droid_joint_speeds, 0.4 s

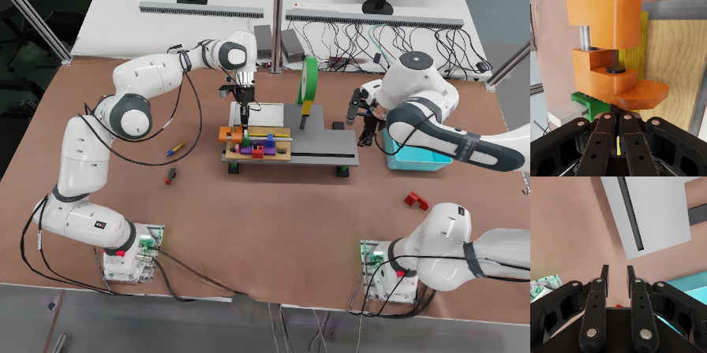R joints 67 -35 -32 -140 -19 109 -26, 344 -330 330, 1 0 -100, 96 -28 1, 22. L joints -11 54 -38 -61 1 78 -137, 450 95 196, -64 -2 -77, 77 4 -64, 1. Camera -163 -22 1113, 41 2 -91, 7 -100 1

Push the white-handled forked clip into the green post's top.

[0.00, 0.00, 0.00, 0.00, 0.00, 0.00, 0.00, 0.75, 0.04, -0.04, 0.00, -0.07, -0.01, 0.02, 0.02, 0.99]
